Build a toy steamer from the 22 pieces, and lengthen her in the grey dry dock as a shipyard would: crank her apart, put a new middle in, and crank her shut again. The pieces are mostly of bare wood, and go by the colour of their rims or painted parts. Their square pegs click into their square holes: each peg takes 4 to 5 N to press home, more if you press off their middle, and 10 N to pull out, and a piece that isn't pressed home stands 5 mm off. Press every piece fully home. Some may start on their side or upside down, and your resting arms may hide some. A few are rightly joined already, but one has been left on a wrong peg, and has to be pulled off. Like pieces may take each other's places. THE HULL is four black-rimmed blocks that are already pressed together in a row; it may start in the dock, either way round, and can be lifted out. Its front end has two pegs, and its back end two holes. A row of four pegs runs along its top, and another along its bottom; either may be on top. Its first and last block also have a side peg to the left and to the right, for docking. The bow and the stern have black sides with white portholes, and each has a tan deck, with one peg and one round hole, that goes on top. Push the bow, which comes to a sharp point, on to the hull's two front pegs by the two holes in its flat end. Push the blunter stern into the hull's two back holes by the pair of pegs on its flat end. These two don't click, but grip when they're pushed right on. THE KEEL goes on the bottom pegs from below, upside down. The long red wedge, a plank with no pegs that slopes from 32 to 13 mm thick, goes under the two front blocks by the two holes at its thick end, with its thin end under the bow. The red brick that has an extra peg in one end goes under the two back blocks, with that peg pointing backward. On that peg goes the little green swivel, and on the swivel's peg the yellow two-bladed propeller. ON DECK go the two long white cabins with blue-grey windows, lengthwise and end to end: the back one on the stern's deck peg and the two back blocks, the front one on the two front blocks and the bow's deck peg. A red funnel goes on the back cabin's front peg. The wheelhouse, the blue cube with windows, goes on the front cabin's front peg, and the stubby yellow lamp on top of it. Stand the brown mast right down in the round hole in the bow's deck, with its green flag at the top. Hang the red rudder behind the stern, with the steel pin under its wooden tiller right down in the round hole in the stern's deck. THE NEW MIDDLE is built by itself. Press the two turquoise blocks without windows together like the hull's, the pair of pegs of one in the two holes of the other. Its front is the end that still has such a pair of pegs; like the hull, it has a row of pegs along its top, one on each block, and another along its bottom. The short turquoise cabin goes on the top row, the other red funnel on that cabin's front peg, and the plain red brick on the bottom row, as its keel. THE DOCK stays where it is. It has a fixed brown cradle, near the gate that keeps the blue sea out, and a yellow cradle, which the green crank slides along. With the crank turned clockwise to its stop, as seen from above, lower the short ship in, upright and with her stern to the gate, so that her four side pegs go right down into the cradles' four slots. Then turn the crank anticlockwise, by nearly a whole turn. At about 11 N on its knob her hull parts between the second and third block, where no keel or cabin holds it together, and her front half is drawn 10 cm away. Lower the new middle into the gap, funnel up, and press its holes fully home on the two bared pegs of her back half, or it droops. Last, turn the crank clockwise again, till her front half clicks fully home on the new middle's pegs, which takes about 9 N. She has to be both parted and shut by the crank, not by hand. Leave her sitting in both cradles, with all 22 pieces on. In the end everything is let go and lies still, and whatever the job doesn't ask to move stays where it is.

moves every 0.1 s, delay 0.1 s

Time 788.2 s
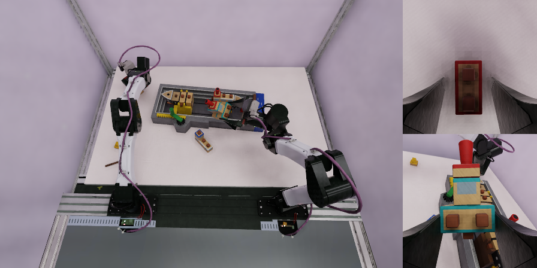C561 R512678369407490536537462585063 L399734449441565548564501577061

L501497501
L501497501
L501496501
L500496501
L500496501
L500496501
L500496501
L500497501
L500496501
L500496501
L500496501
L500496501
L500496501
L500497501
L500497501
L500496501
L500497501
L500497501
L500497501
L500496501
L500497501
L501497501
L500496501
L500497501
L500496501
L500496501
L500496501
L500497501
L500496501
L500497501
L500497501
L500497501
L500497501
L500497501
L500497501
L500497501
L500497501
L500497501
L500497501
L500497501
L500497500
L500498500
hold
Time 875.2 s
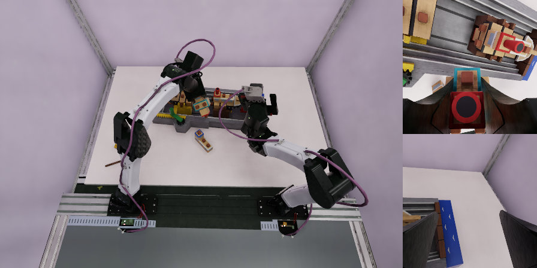C561 R556679390542497591583461460085 L490695402522583552592465517031

R522502541502507501500 L501498500
R522505546503506501500 L500497500
R518505547504505502500 L500498500
R509501539505502502500 L500498500
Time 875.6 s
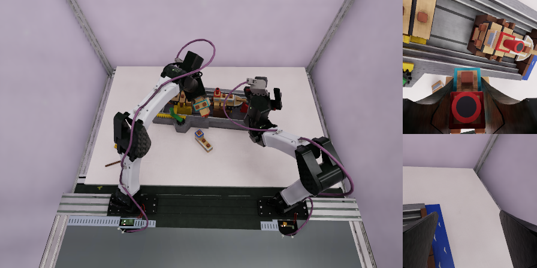C561 R565683400551498586578459453085 L490695402522583552592465517031

R504499532505500502500
R501496525505499502500
R500494520505499502500
R500494517505499502500
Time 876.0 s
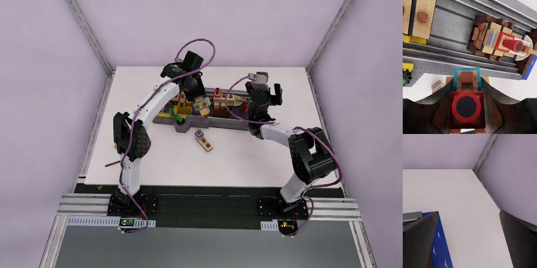C561 R566684406552498585578460452085 L490694402522583552592465517031

R499496513504499502500
R499495512504499502500
R499496512504499502500 L498489496503505499490
R499496512504499502500 L495478493506510498490
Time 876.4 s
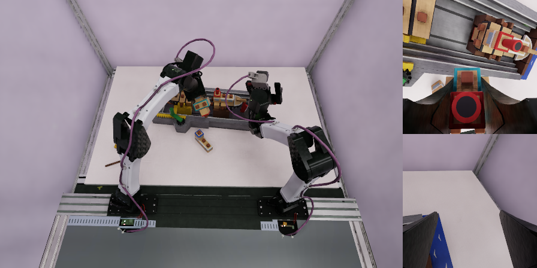C561 R566684406552498585578460452085 L490694402523582552592464517031

R499496512504499502500 L492466488509516497490
R499496512504499501500 L489461485512520497490
R499496512504499501500 L490475491509516499490
R499497510503499501500 L492483493509518500490
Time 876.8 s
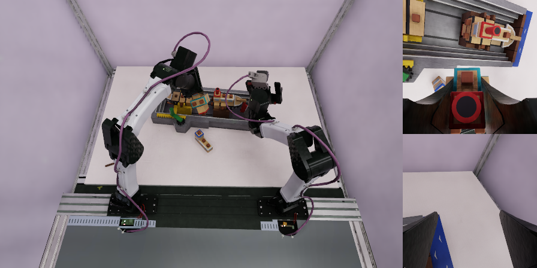C561 R566684408552497585578461451085 L488678397535574558591458499031

R499496508 L496489495508520500490
R499495507 L498496497509524500490
R499496507 L498495498511525499490
R499496507 L501496502513526498490
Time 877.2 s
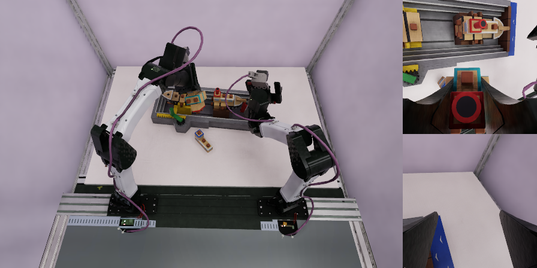C561 R566684408552497585578461451085 L487672396546568557588457480031

R499496507 L505499504514527497490
R499496507 L508503507515528496490
R499496507 L509507509515528496490
R499496507 L509508509515528496490
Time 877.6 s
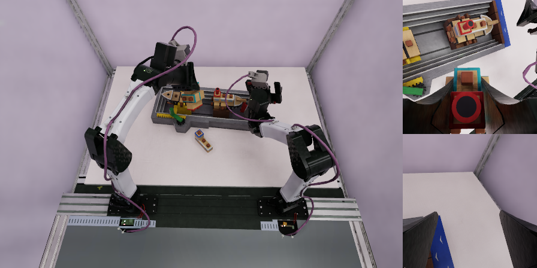C561 R566684408552497585578461451085 L488670396561559552579458455031

R500497506 L510506509516528496490
R500499504 L510506509516529496490
R500500502 L510509509515529496490
L510513509514529496490
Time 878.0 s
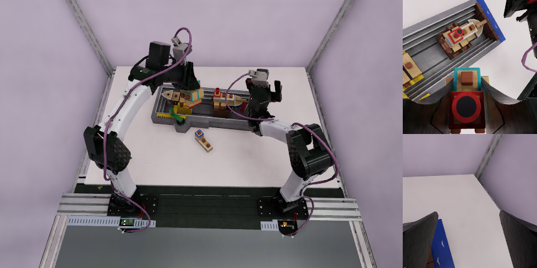C561 R566683409552496586578462451085 L490666397575548545564464432031

L510519511513529496490
L511522512512529496490
L511521513513529496490
L512521514514529495490
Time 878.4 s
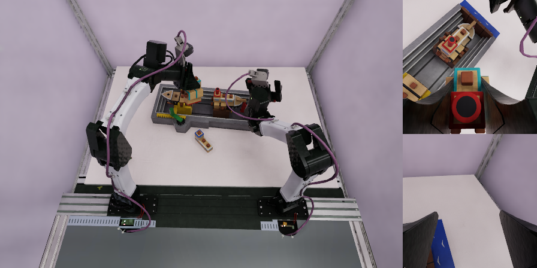C561 R566683409551496586579462451085 L492668399586540531544471415031

L513521515515529494490
L515530518515529494490
L516539521514529494490
L516545522512527495490
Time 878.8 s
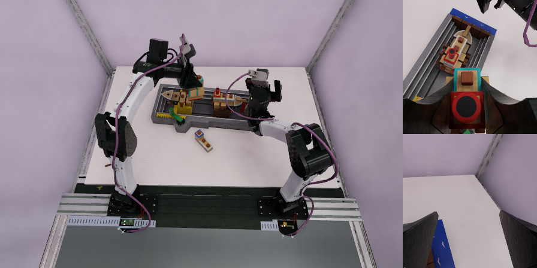C561 R566683409551496586579462451085 L496671403593532515521485403031

L513547519508524496490
L509541511504519497490
L506536506502516497490
L504532502500513497490
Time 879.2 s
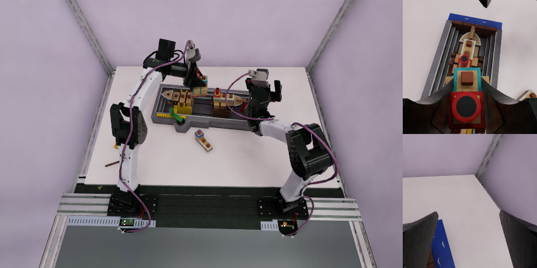C561 R566683409551496586579462451085 L500680410595530503504497400031

L504529502499512497490
L504531502497510497490
L503531501495509497490
L502532499494508498490
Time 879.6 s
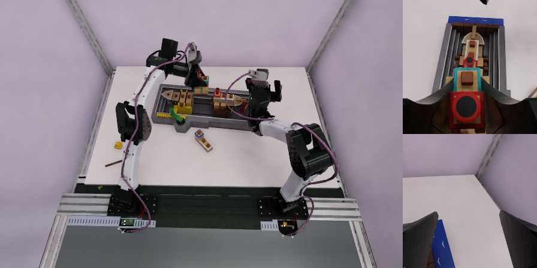C561 R566683409551496586579462451085 L502682412596528497496503400031

L502529498494508498490
L502528499494507498490
L502528498493507498490
L501527496492507498490
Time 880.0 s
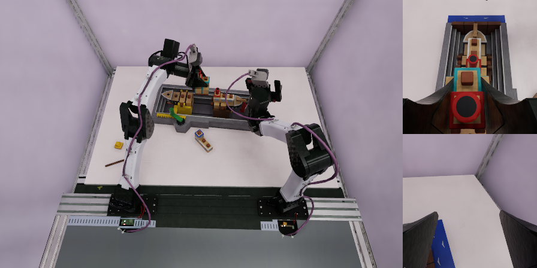C561 R566683409551496586579462451085 L503684413596528495493506400031

L501526495492506498490
L500525493491505498490
L500523492490504498490
L500523493490504498490
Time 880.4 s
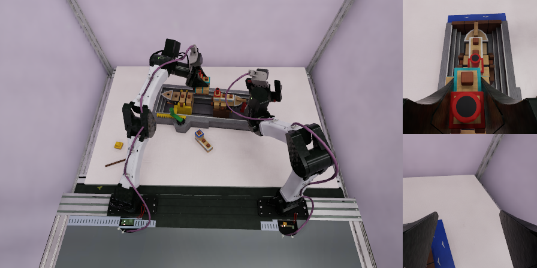C561 R566683409551496586579462451085 L503685414596528493491508401031

L500523493490504498490
L499523493490504498490
L500523493490504498490
L500523493490504498490
L500523494490503498490
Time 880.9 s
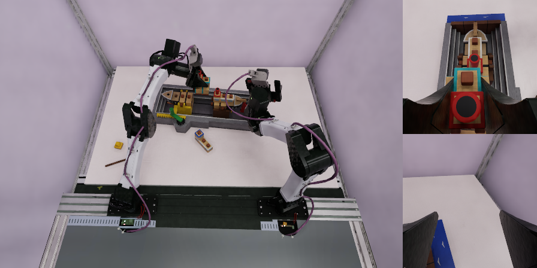C561 R566683409551496586579462451085 L503685413596528493491507401031

L500523494490503499490
L500523494490503499490
L500520494491503498490
L499520494491503498490
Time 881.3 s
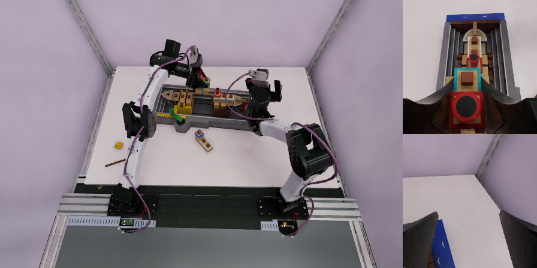C561 R566683409551496586579462451085 L503686413596528493491507401031

L500520494491503498490
L500519494491503498490
L500518494491503498490
L500518494492503498490
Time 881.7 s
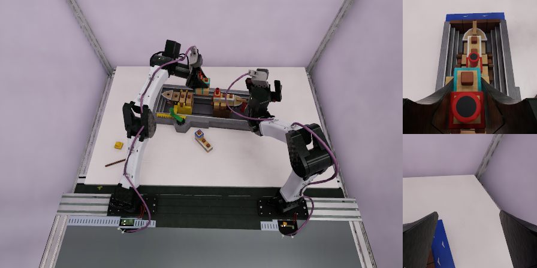C561 R566683409551496586579462451085 L503686413596528493491506401031

L500518494492503498490
L500518494492503498490
L500517494492503498490
L500516494492503498490
L500516494492503498490
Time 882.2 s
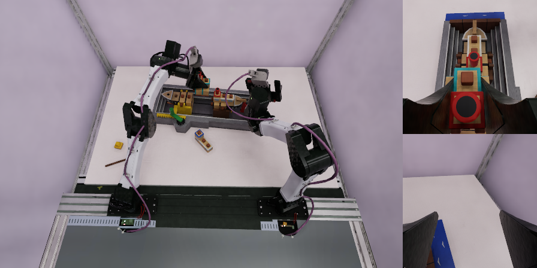C561 R566683409551496586579462451085 L503687413596528493491506401031

L500516494492503498490
L500516494492503498490
L500516494492503498490
L499516494492503498490
L499516495492502499490
L498517497493502500490
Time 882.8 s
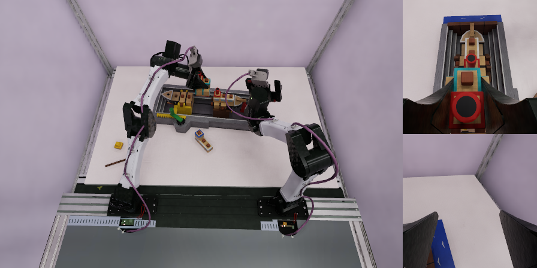C561 R566683409551496586579462451085 L503687412596526490488504401031

L498514499495501501490
L498511500496501501490
L498506500
L498502500
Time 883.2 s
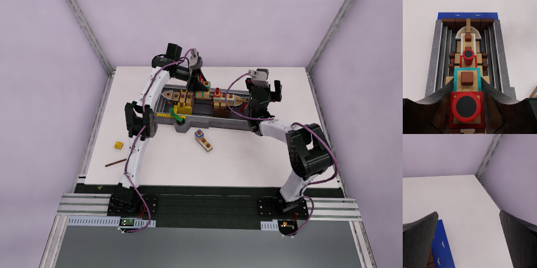C561 R566683409551496586579462451085 L503690412596526488488500401031

L498501500
L498501500
L498501501
L498502501
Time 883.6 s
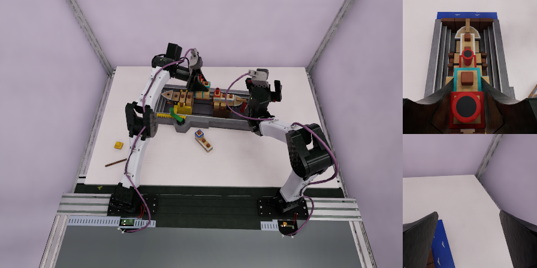C561 R566683409551496586579462451085 L503690412596526488487499401031

L498502501
L498502501
L498502501
L499502501
L498502501
L498507501
L498513501501500499490
L498524501
L498524501
L499503503507500497490
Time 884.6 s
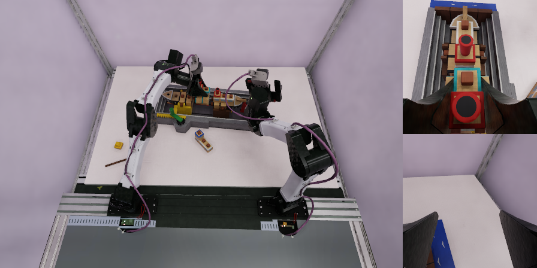C561 R566683409551496586579462451085 L503704410595527485487491401031

L500491505510500496490
L500485505511500496490
L500487503509500497490
L500490503507500497490
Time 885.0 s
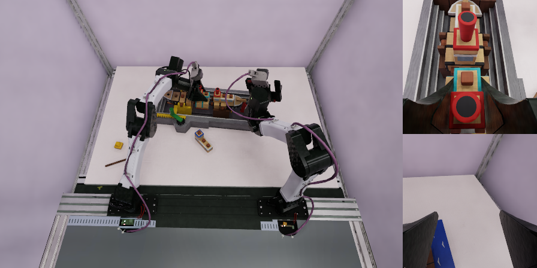C561 R566683409551496586579462451085 L503708411595527486487495401031

L499491502506500498490
L499492501505500498490
L499491501504500498490
L499491501504500498490
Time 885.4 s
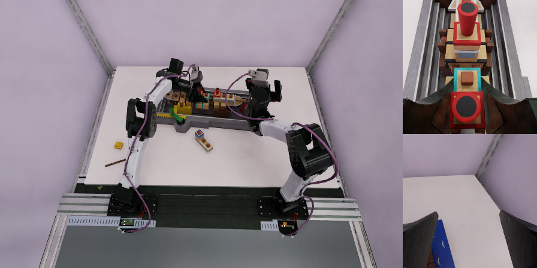C561 R566683409551496586579462451085 L503711411596526487487496401031

L499489501504500498490
L499490501504500498490
L499490500503500498490
L499490500503499499490
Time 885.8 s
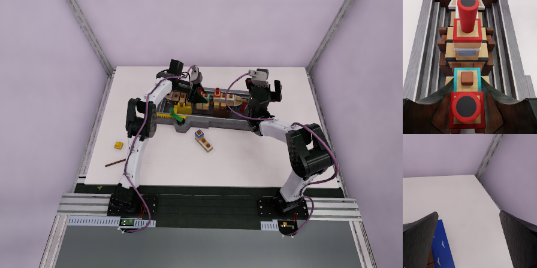C561 R566683409551496586579462451085 L503712412596525486487498401031

L499490500503499500490
L499490500
L500490501
L500490501
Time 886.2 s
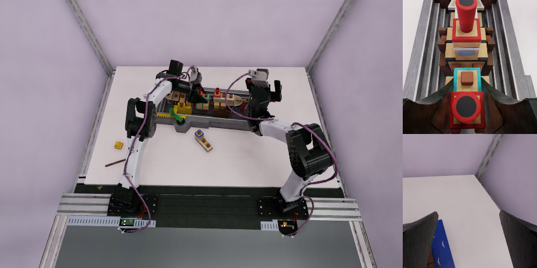C561 R566683409551496586579462451085 L503711411596525487487498401031

L499490501
L499490501
L499490501
L500490501
L500490501
L500490501
L499490501
L500490501
L500490501
L499490501
L500490501
L499490501
L499490501
L500490501
L500490501
L499490501
L499490501
L499490501
L501490502
L502489504502497501490
L502490504502497501490
L502491504502497501490
L502494503
L501497502
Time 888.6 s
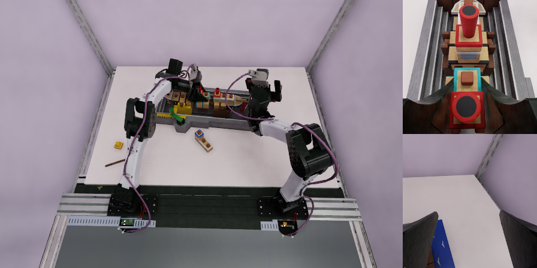C561 R566683409551496586579462451085 L503709412596524488488500401031

hold
hold
hold
hold
hold
